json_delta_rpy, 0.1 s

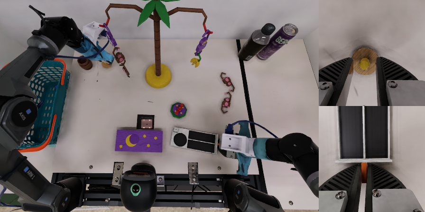R 151 -257 18, 6 32 -94, 98 -18 0, 7. L 503 217 37, 25 -11 -96, -39 -92 0, 30. Camera 140 -27 583, 28 1 -96, 1 -100 -1

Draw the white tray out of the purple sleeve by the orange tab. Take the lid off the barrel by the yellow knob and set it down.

{"right": {"position": {"x": 0.3, "y": -0.2, "z": 0.3}, "grip": 0.04}, "left": {"position": {"x": 6.7, "y": 1.5, "z": 3.0}, "rotation": {"roll": -1.4, "pitch": -2.6, "yaw": 1.0}, "grip": 0.40}}
